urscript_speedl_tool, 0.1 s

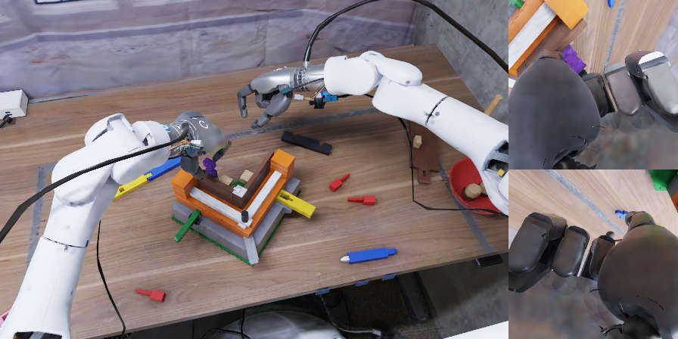R -12 710 624, -41 89 -22, 51 3 -86, 26, tips -31 -140 247, -30 -174 249, -8 -135 151, 11 -139 143, 32 -146 135. L -94 699 486, -8 99 11, 48 -5 88, 30, tips -22 147 240, -21 184 240, 0 141 147, 18 144 139, 35 150 128. Camera 883, 0 83 56, 100 0 0

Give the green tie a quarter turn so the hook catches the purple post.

speedl(in_tool([0.000, 0.000, 0.000, 0.00, 0.00, 0.00]), a=5) # right
rq_move(179) # right
set_thumb([0.000, 0.000, 0.000]) # right
set_index([0.000, 0.000, 0.000]) # right
set_middle([0.000, 0.000, 0.000]) # right
set_ring([0.000, 0.000, 0.000]) # right
set_little([0.000, 0.000, 0.000]) # right
speedl(in_tool([-0.004, 0.008, -0.087, -0.01, -0.03, 0.00]), a=5) # left
rq_move(165) # left
set_thumb([0.000, 0.000, 0.000]) # left
set_index([0.000, 0.000, 0.000]) # left
set_middle([0.000, 0.000, 0.000]) # left
set_ring([0.000, 0.000, 0.000]) # left
set_little([0.000, 0.000, 0.000]) # left
